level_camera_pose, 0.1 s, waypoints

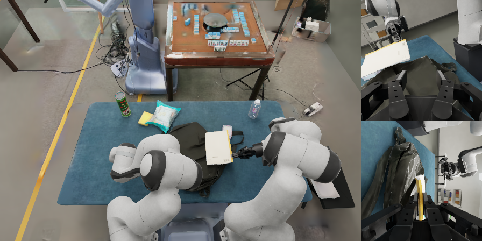R 297 1084 462, -94 31 -11, -31 -95 -1, 7. L -43 1077 399, 95 29 -8, -17 30 -94, 49. Camera 1226, 0 84 54, 100 0 0
R574771366406531489469405499007 L489769350595529492483530406049

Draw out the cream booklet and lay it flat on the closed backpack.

R569770366406533492467406499000 L486765351596526489482526405049
